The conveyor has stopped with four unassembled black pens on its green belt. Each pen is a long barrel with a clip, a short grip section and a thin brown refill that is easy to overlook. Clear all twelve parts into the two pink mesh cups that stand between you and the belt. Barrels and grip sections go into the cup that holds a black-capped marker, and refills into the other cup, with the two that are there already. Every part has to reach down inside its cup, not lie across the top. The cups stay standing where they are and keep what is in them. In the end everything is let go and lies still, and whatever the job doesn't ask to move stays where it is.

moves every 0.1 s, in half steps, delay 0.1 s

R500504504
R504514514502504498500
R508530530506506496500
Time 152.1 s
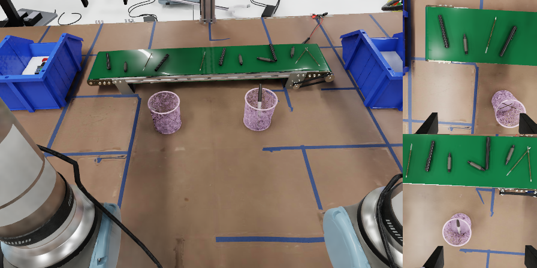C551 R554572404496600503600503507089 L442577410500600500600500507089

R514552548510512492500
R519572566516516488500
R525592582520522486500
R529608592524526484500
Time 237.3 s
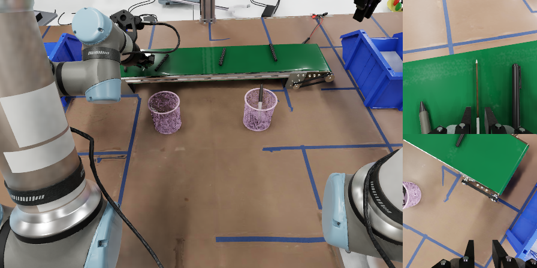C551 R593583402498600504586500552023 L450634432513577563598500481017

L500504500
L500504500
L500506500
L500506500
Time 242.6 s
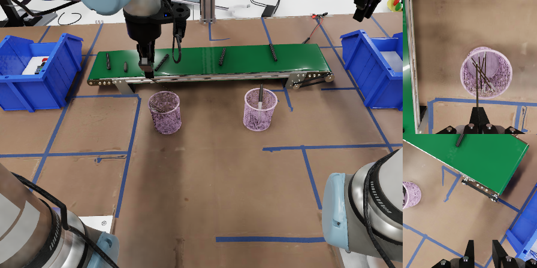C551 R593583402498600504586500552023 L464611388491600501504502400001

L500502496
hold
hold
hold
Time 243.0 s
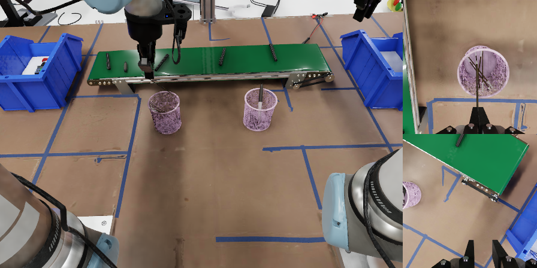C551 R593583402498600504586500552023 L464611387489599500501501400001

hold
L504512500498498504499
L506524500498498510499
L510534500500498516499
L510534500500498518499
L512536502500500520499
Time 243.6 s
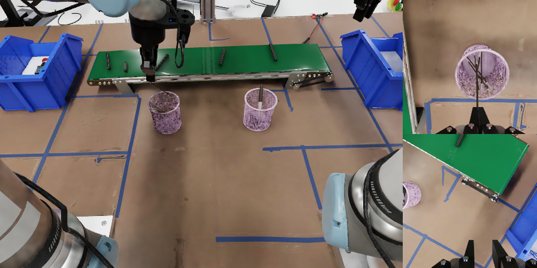C551 R593583402498600504586500552023 L464614387486599499501499400001

L512538502500500520499
L514540502500500522499
L514538502500500520499
L512540502500500520499
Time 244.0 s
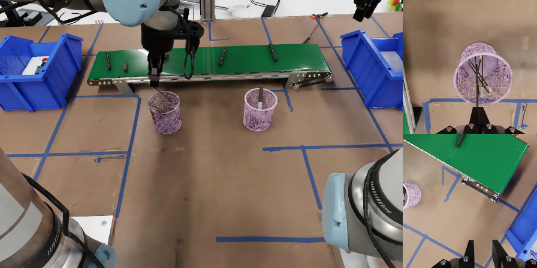C551 R593583402498600504586500552023 L466619387476597499501499400001

L512542502500500518499
L512544502500500518499
L510540502502500514499
L508542502502498510499
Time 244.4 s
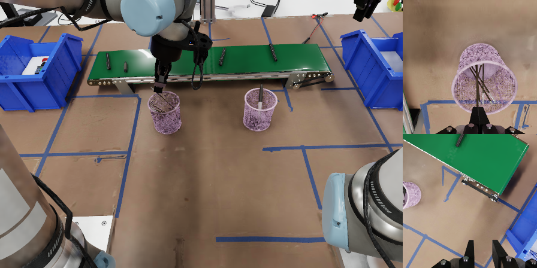C551 R593583402498600504586500552023 L467624387468595499501499400001

L504542502502498506499
L502540500
L500532500500500502514
L500522500500500500507
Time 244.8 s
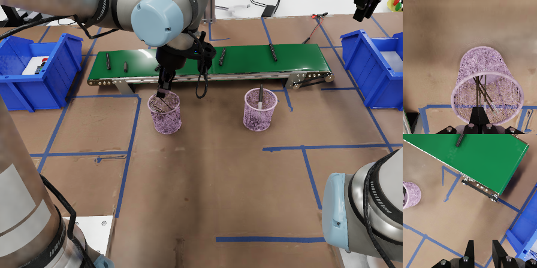C551 R593583402498600504586500552023 L468629387466594499502500400001

L500512500500500500507
L500506500500500500507
L500478498500500500495
L500452498
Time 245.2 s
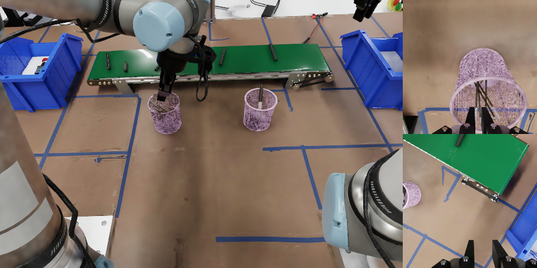C551 R593583402498600504586500552023 L468630387466594499501500400008

L496440504508486494515
L492434512518474486515
L482440526526462478515
L472444536532454474515
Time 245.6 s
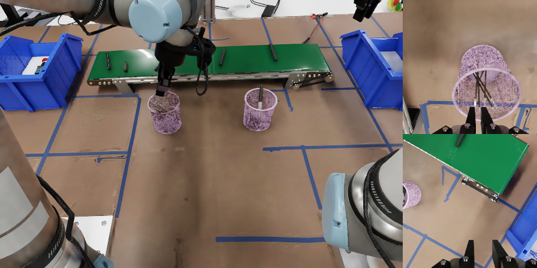C551 R593583402498600504586500552023 L468624388469595501508504400021

L464450544536450472500
L460452548536450472500
L460456548536448470500
L462458548536448470500
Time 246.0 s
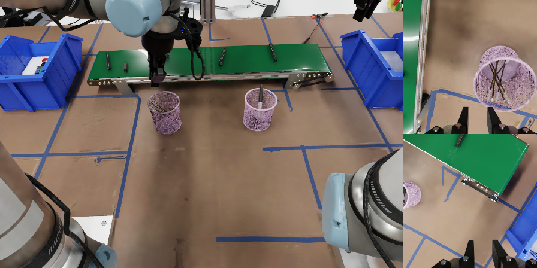C551 R593583402498600504586500552023 L463618393479597510529516405023

L462460546538448470500
L464460544538448470500
L474470532528460478500
L482478522520472484500
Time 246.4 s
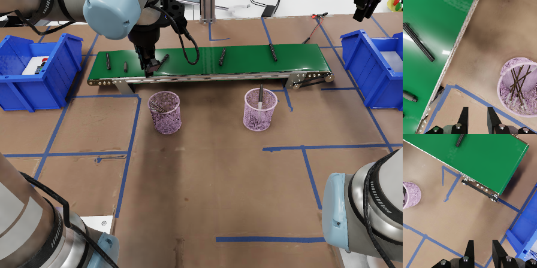C551 R593583402498600504586500552023 L459613398487597521550524417023

L490488512512484490500
L494492506506492494500
L496496502
L498496502
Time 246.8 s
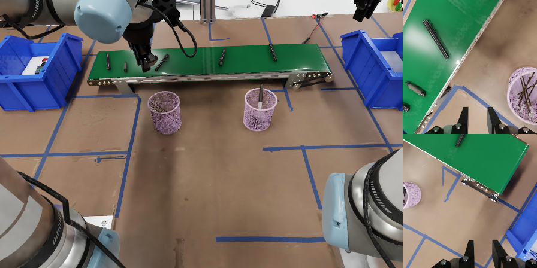C551 R593583402498600504586500552023 L458612400490596524556526421023

hold
L498500504502498500500
L496508514504492498500
L492518528510484496500
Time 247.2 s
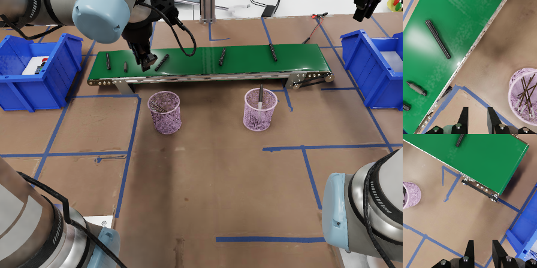C551 R593583402498600504586500552023 L458612400490596525557526422023

L486530546516474492500
L481542562524464488500
L473550576530454482500
L467556584536446478500
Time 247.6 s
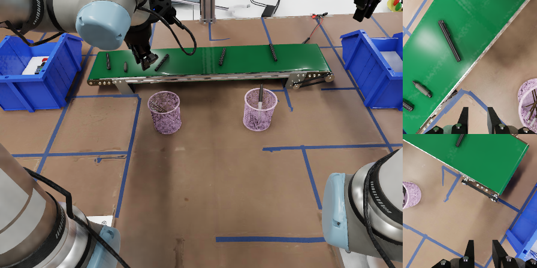C551 R593583402498600504586500552023 L456615406491594531567529432023

L459558588542438474500
L453560588546434470500
L447556583548432466500
L443552575550432464500
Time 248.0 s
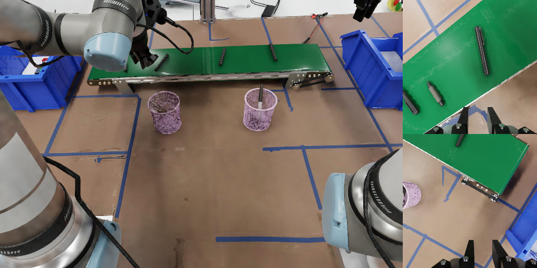C551 R593583402498600504586500552023 L452621416491589544583531454023

L439546565550432462500
L436540553550434460500
L438532541548438460500
L440526531544444462500
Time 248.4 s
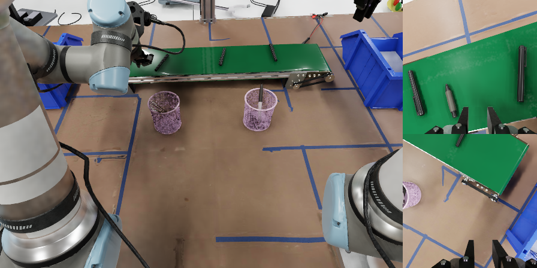C551 R593583402498600504586500552023 L445626424490580559596523486023

L446520521540452464500
L454514512536460468500
L462510506528468474500
L472508502520476482500
